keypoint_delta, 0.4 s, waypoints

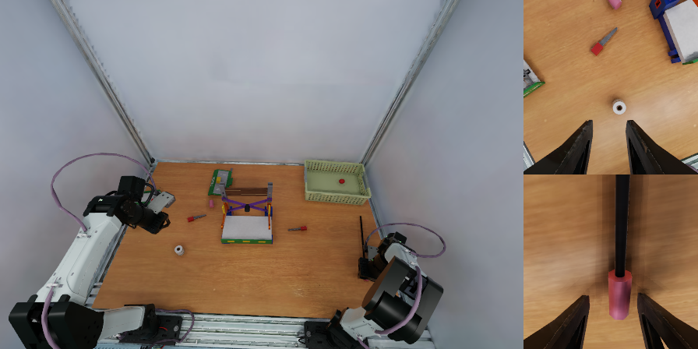R 394 879 219, -3 100 -4, 97 2 -23, 42. L -342 695 352, 16 94 30, 89 -1 -46, 30. Camera 895, 0 77 63, 100 0 0

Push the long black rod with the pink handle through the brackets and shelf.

R503502503499500506509499506 L500500500504500498496500502
